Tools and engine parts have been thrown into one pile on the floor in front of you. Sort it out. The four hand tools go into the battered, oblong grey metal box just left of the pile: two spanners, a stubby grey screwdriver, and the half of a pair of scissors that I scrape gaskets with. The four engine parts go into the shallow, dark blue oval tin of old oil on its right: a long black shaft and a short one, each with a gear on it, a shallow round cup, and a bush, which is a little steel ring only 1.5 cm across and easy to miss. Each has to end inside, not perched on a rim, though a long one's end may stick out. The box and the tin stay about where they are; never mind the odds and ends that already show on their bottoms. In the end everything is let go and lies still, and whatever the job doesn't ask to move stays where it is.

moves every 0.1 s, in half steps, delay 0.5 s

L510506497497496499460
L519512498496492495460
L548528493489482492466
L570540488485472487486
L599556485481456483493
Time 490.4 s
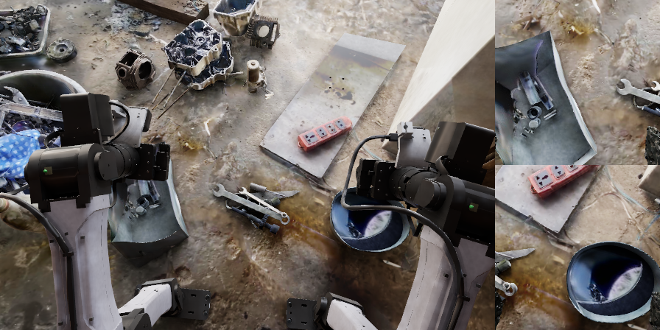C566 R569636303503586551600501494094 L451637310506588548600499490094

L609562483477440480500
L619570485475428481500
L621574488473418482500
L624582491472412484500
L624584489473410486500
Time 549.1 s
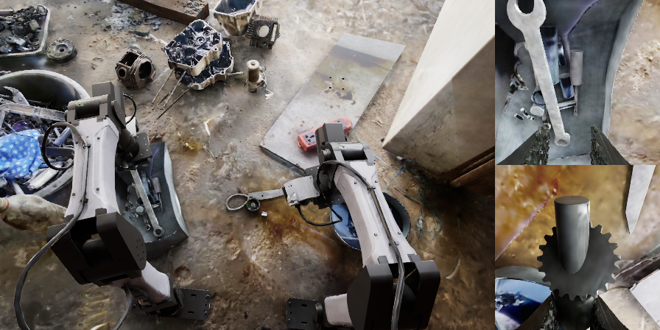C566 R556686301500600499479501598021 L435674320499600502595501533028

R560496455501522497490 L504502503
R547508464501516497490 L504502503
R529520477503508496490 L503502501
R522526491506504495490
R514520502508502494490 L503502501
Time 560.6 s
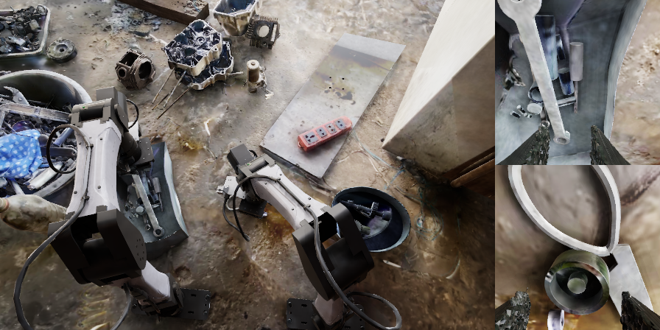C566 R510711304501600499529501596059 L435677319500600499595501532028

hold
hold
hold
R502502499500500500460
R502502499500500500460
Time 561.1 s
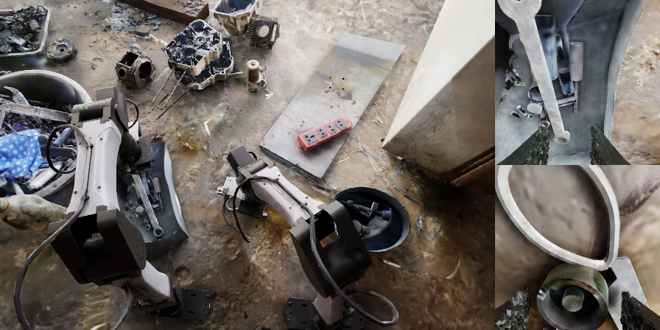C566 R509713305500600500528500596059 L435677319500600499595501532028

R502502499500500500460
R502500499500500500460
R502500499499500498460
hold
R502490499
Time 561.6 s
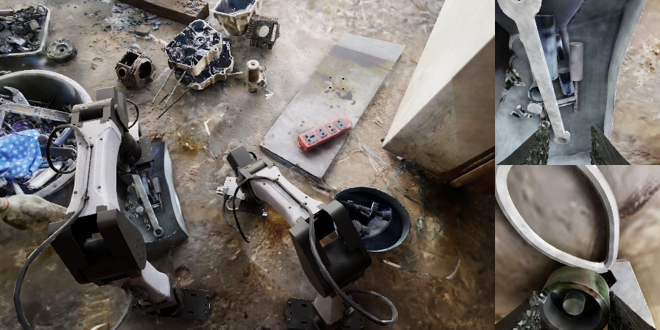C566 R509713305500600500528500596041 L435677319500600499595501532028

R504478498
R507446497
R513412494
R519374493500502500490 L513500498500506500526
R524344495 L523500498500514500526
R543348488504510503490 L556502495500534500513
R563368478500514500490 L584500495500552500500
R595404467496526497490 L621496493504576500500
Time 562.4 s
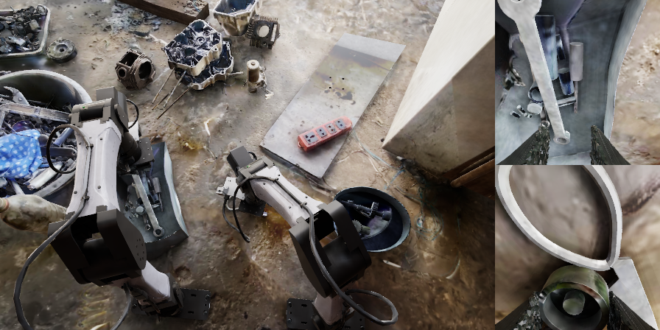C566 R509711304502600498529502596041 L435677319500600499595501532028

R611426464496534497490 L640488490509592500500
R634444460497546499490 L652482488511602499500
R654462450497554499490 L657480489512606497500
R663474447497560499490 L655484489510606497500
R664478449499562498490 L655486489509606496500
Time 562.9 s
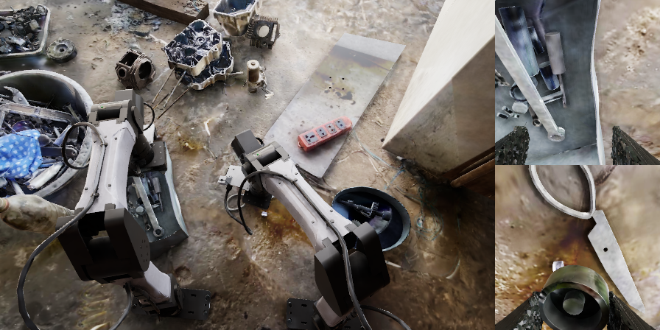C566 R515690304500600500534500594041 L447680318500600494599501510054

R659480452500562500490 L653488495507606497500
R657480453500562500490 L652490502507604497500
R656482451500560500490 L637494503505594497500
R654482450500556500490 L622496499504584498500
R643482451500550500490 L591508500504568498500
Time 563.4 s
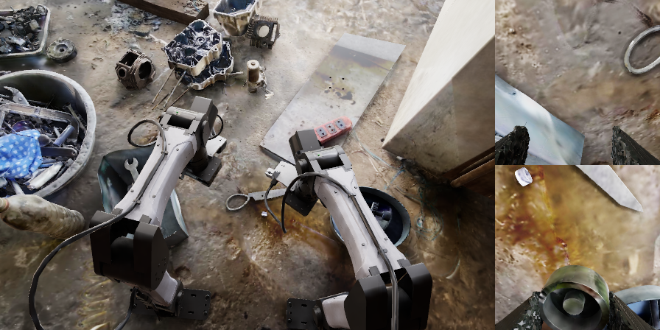C566 R544686299500600499567501575041 L479680313498600496583499444054

R635482452500546500490 L571520499502556499500
R616482464500538500490 L544538499502538499500
R605484474502532499490 L535550508503526496500
R580496481502522499490 L522552509505516496500
R565506487501516497490 L514554506504510498500
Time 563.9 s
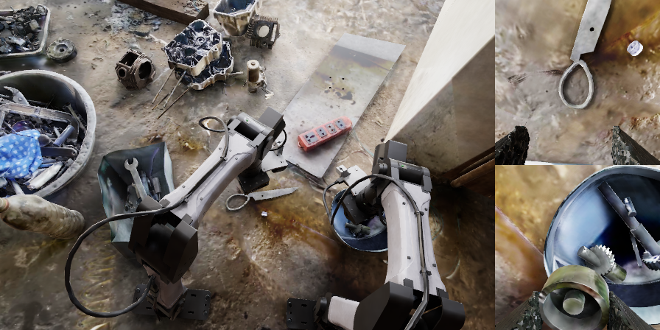C566 R578685292500600499594501534041 L507682313499600499536499407054

R544518494503508496490 L513540505504506498500
R535526503505504496490 L514526506505506497500
R524522504506500495490 L512514506505504497500
R515520499 L509508505
R513508498 L505504502
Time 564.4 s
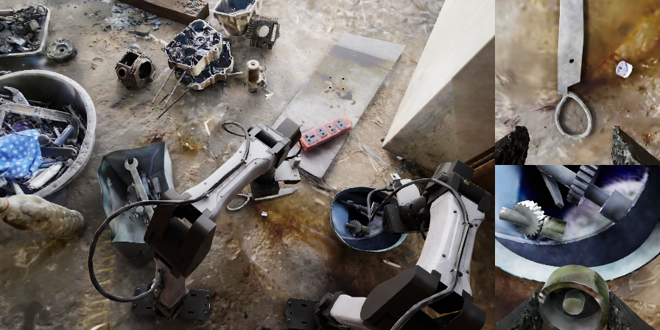C566 R597687285498600497600503508041 L511691312498600498521498402054

R512500501 L505502502
R511496499 L504502500
R508496498
R507496497
R506496495
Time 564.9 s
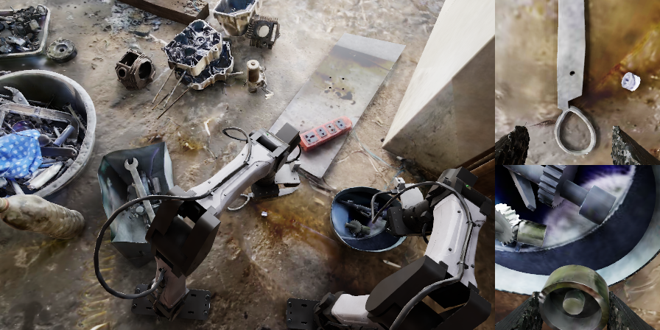C566 R600692286499600498600501505041 L512694313499600499520499402054

R506496495
R506496495
R506496495
R506496495
R505496497
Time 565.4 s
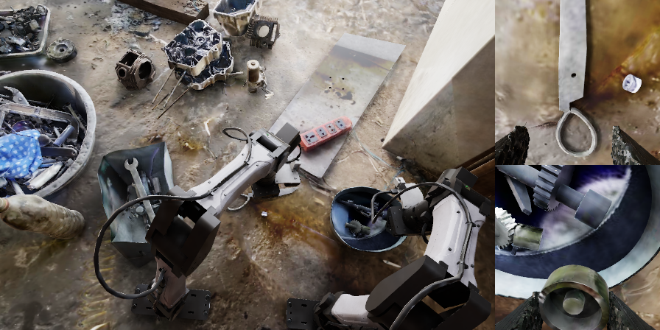C566 R600692286499600499600501505041 L512694313499600499520500402054

R504496498
R502496499
R500496500
R500496500
R500496500
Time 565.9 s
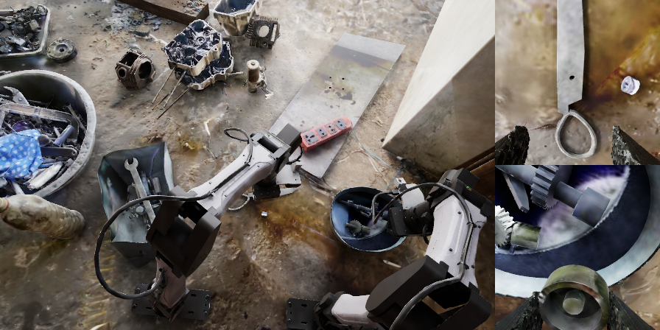C566 R601692286499600499600501506041 L513694313499600500519500402054

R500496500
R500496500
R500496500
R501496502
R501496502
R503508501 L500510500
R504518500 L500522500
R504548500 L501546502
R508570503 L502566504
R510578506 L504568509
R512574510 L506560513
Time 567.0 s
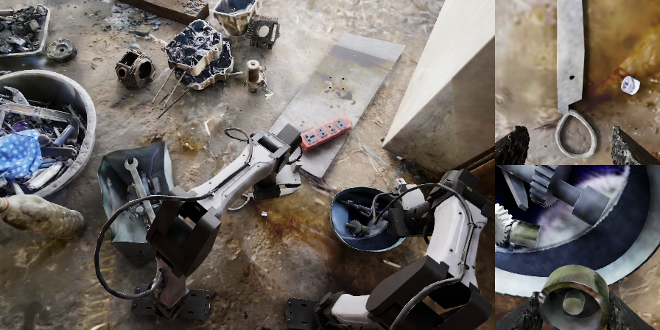C566 R601693285499600499600501507041 L513695313499600500519500402054

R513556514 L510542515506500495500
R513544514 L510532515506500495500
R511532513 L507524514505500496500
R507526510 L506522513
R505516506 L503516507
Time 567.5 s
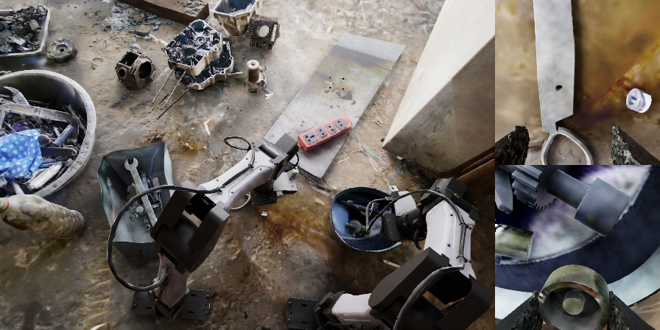C566 R600705284498600498600502507041 L512707311497600497519497402054

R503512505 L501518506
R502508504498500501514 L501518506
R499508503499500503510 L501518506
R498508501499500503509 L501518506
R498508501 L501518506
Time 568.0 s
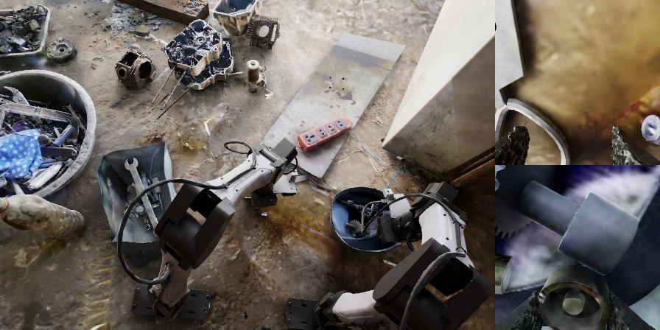C566 R602710285500600500600500507041 L512711312498600498518499402054

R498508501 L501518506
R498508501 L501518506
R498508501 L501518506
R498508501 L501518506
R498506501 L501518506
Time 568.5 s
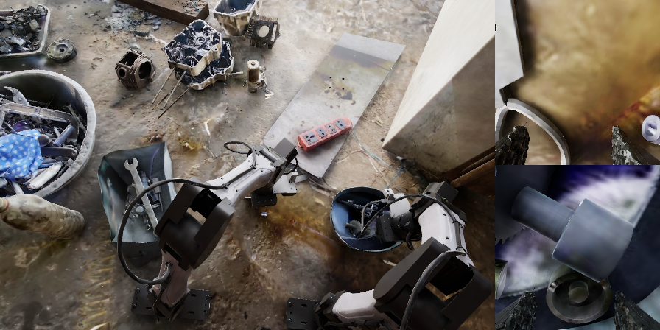C566 R602710285501600500600499507051 L512711312498600498518499402054

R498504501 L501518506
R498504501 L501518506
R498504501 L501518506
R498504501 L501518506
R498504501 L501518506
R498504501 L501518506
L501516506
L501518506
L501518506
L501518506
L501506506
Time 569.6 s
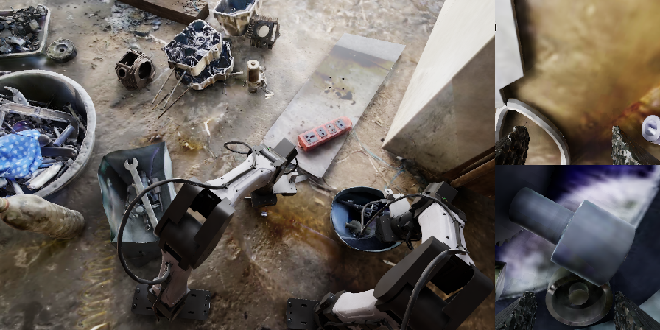C566 R602711285500600500600500507051 L512711312498600498518499402054

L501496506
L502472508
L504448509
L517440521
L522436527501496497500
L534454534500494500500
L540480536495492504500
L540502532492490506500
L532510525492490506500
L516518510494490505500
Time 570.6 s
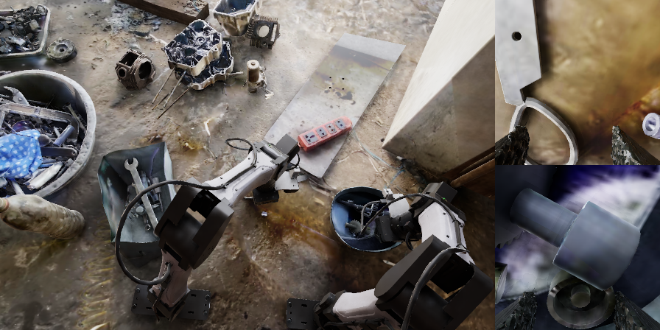C566 R602711285500600500600500507051 L515705316501600502518502402054

L506522504495492503500
L499524498495492503500
L500526500498494501500
L501524502
L502522504
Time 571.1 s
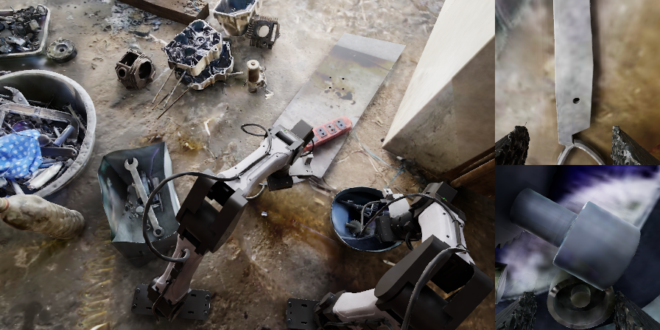C566 R602711285500600500600500507051 L524707324500600501520501402054

L504518505
L504514505
L504508503
L501508502
L500508500
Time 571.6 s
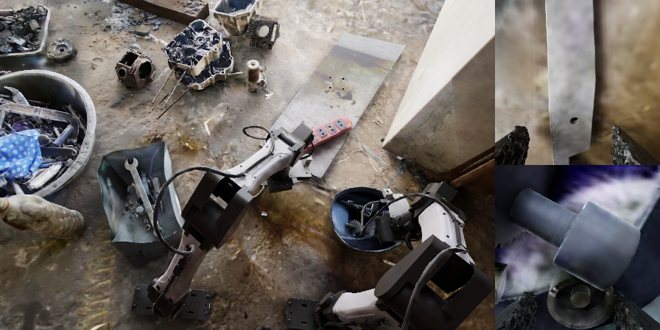C566 R602711285500600500600500507051 L523712323499600499521499402054

L501508502
L500508500
L500508500
L500508500
L500508500
L500508500
L500508500
L498508501
L498508501
L498508501
L498508501498498501460
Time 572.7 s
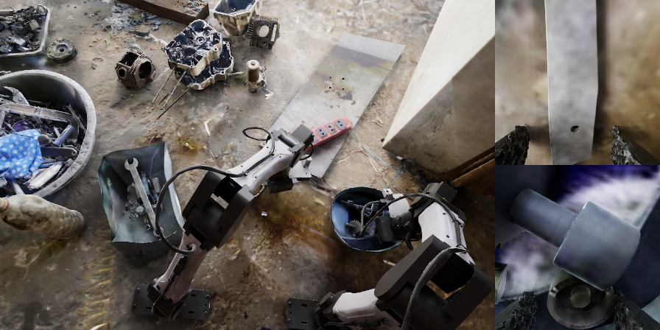C566 R602711285500600500600500507051 L524712324499600500522500402054

L498508501498500501460
L498508501498500501466
L497506499498500501477
L497506499498500501477
L497508499498500501477
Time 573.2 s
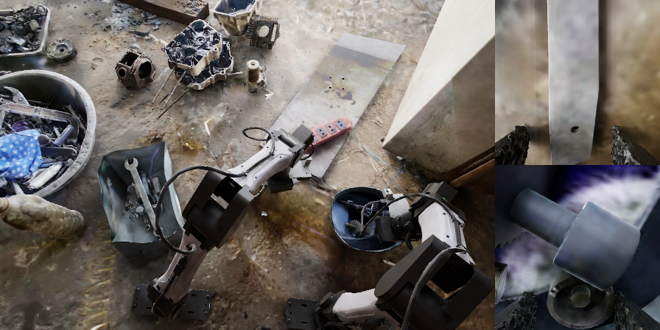C566 R602711285500600500600500507051 L524712324499600500523500403035

L497508499
L497506499
L497508499
L497508499
L497508499
L497508499
L497508499
L497508499
L497506499
L497506499
L497508499
L497508499
L497508499
R500488500 L488504497
R500476500 L478502495
R499440498 L455494489
R494408492 L436486482
R481384489 L427468482495500504490
R468372484496502502500 L429450486494500505490
R442392481494504505500 L446412493
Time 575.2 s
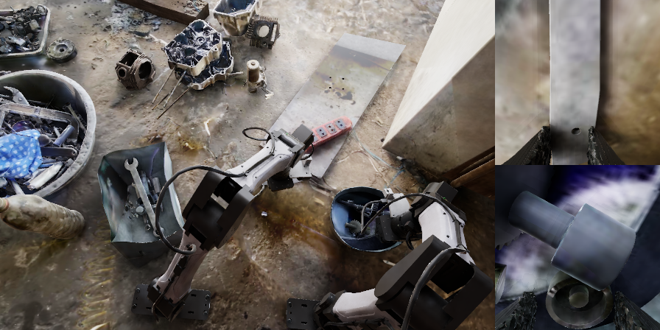C566 R603710286501600501600499507051 L524712324500600501523501403025

R421414478490506507500 L455374489
R386446484488508508500 L457334490
R366464489490512507500 L462306496504500498490
R344480494493518503491 L447314492505492497490
R327496491493524503491 L428338479502484499490
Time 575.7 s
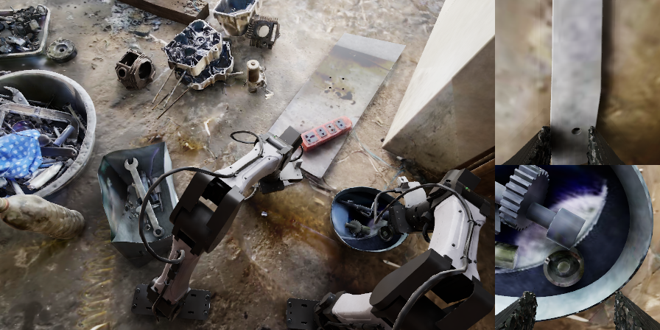C566 R604691289503600504600497506051 L516712322500600499524499403025

R319506490491530504495 L401374466497468504490
R326508493492534502500 L389396467497454504490
R334508496494538501500 L367418464503432501490
R335510495495538498500 L347438459504416503490
R343510498495540498500 L332452455505404502490
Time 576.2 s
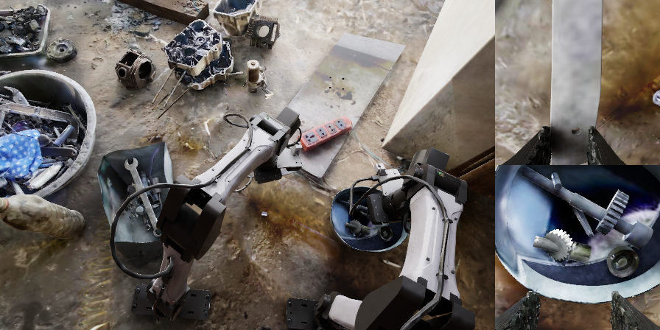C566 R578684293501600503600499508042 L511689322501600501526501404025

R351512508495540498500 L332456466511398499490
R370510516499538498500 L334462469515394499490
R384510518502534499500 L338462478519394498490
R413522513504530498500 L347464483521396497490
R433536513504524498500 L350466484521400498490
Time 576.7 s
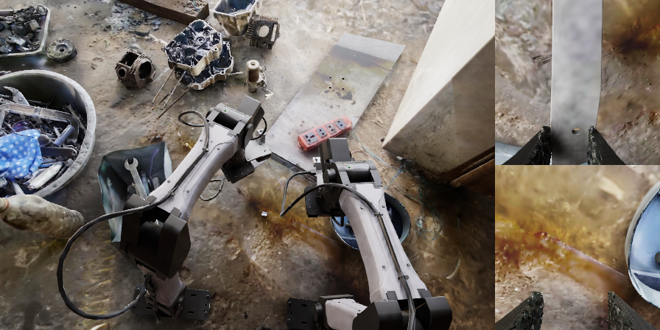C566 R541686295500600500600500502042 L487680317498600499563500422025

R460544508504520498500 L368470484519410498490
R477548507504514500500 L384470485519420498490
R490540503502510499500 L411478490517438498490
R497536495499508498500 L429486492518450500490
R497526493 L455498495516466501490
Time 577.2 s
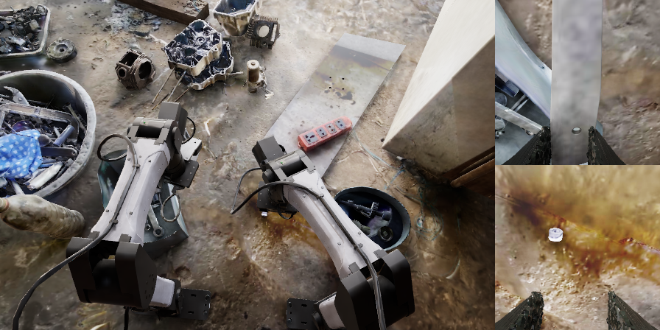C566 R519690298501600499599499490042 L454679310498600501598502482025

R499520489 L470506499516478501490
R501516488 L483500506514488502490
R500514487 L489490510517492503490
R502514486 L491478513517494503490
R502514486 L491474509514496502490
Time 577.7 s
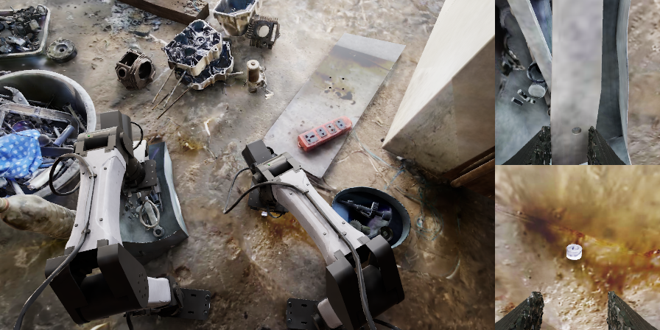C566 R516695301499600501599501485042 L436681307497600502597502523025

R502514486 L492468506514496502490
R502514486 L492468506512496503490
R502514486 L493468503512496501490
R502514486 L493468503512496501490
R503512488 L493468503512496501490
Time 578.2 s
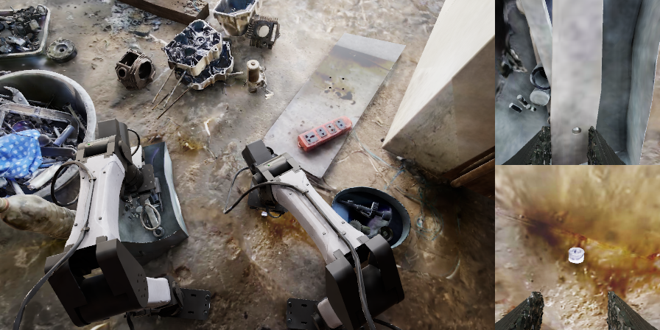C566 R515695301499600501599501484042 L435686307497600503596502527025

R500508491 L493468503512496501490
R501504497 L493468503512496501490
L493468503512496501490
L495470504512498501490
L500476504509500500490
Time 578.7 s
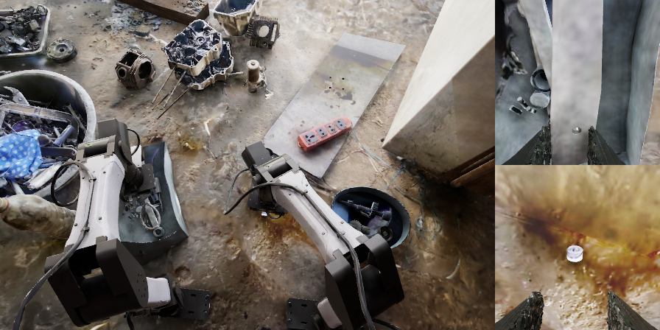C566 R516696300500600500599500483042 L435686307497600503596502527025

L501486506
L501492506
L501492506
L500492504
L500492504
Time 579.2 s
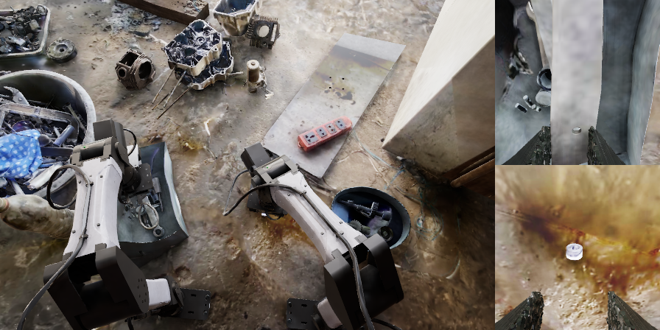C566 R515697299500600500599500483042 L434683307496600507596502529025

L500492504
L503492505
L501492506
L501492506
L501492506
L501492506
R500510500 L503504505
R500520500 L503516505
R500544500500498500500 L503548505
R497562504503496501500 L504580503
R496562506 L504592500
R493554512505496502500 L503588505
R490538516506496504500 L500572513
R490532516506496504500 L500564513
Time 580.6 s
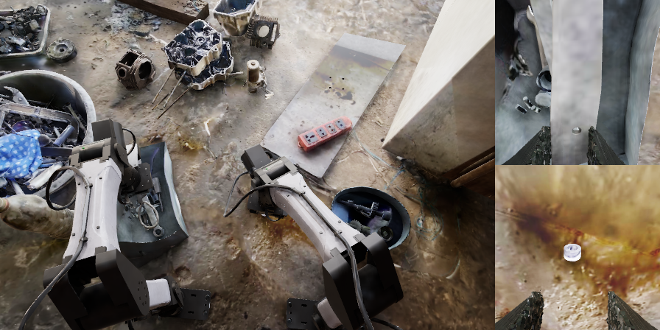C566 R516700298501600498599499483042 L434684308496600509596501529025

R493526512506496504500 L501550511
R494520510505496502500 L501542506
R495514509 L503532501
R495508509 L504528498
R498504505 L504524494495500498514
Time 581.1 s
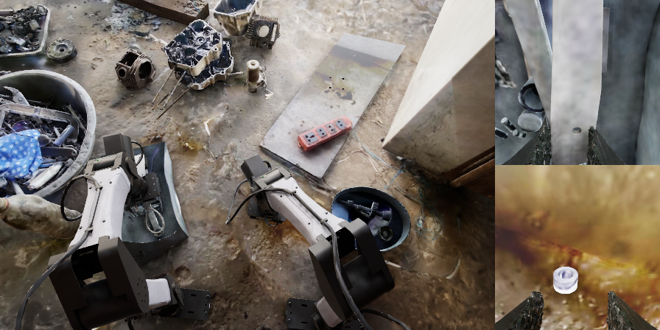C566 R516711298501600498599498483042 L435698307496600509596501529025

R500502504 L505524493493500499513
L505526491493500499511
L505526491493500499500
L505526491493500499500
L506526490493500499500
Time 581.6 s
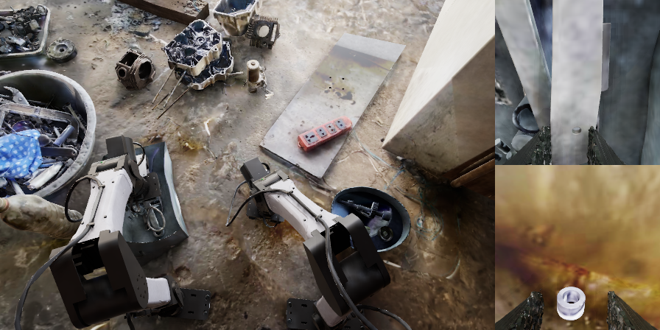C566 R515714299500600500599499484042 L434700308496599511596501529025

L506526488493500499500
L504522489493500499500
L503516492
L504516494
L504516494
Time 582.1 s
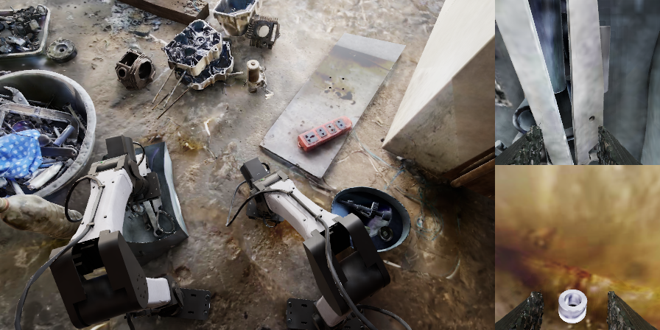C566 R515715299500600500599500484042 L434700309496599511596501529037

L504516494
L504516494
L504516494
L501514493
L500508496
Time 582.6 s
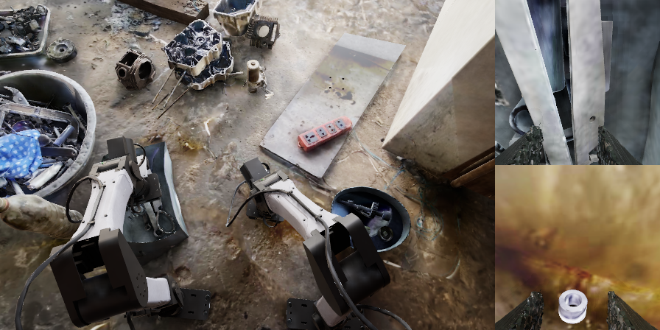C566 R515715299500600500599500485042 L434701308496599511596501529037

hold
hold
hold
R500500500500500500460
R500500500500500500460
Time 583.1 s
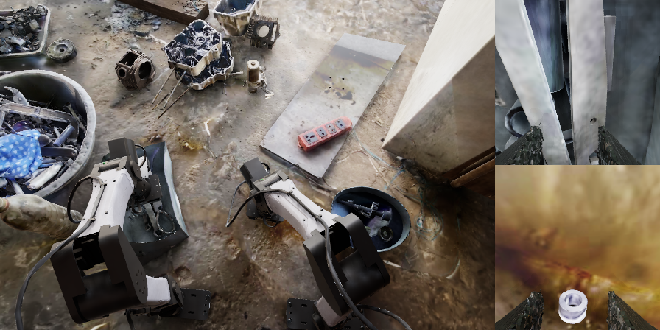C566 R515715299500600500599500485042 L435703307496600509596501530037

R502500499500500500479
R502500499500500500485
R502500499500500500485
R502500499500502500485
R502488499 L502488499
R502478499 L502476499497500499500
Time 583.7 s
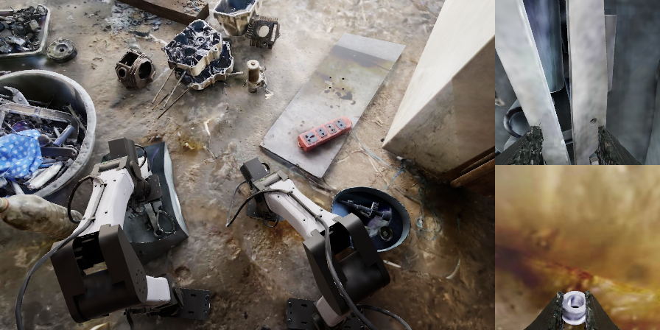C566 R515715299500600500599500485015 L435703307496600508595501530037

R502446499 L500442500495500498500
R502414499 L500408500492500497500
R503374501 L501378497489500496500
R505348502 L506366484483502493500
R523354493500500500490 L511380468479502493500
R543374484 L514400460476502492500
R573406476494496496490 L516436455473502491500
R591424476494496496490 L515456457476502492500
R617442479496492497490 L514484464481502494500
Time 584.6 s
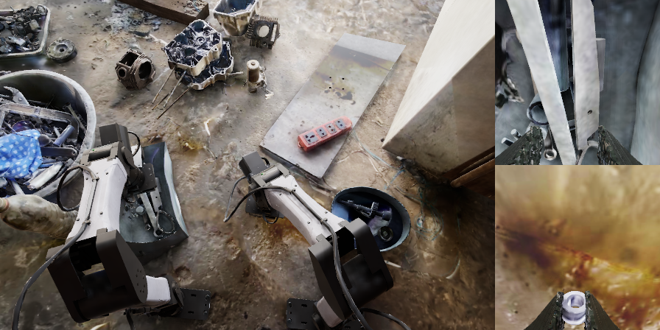C566 R514703301499600501599501485015 L433687313496599510595501530037

R633454485499488498490 L512502470486502494500
R650468485499484498490 L511514477491502495500
R659480479497480499490 L510524480491502495500
R652484480497478499490 L509520482494502496500
R642484480499474498490 L505506493
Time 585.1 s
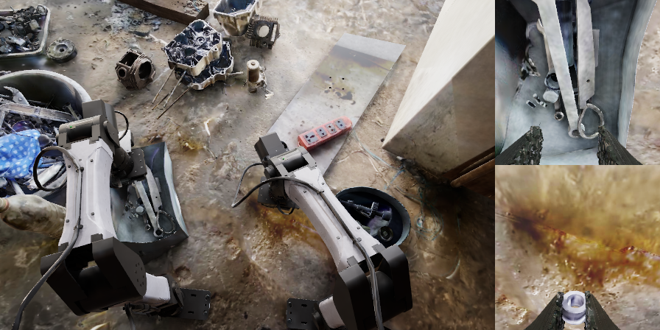C566 R526687301499600500599501485015 L433674311497600503595501530037

R618484483500474500490 L504498498
R601484484500476500490 L504496498
R574496488500478500490 L504496498
R557508494500482500490 L505496496
R534522501502484499490 L505496496
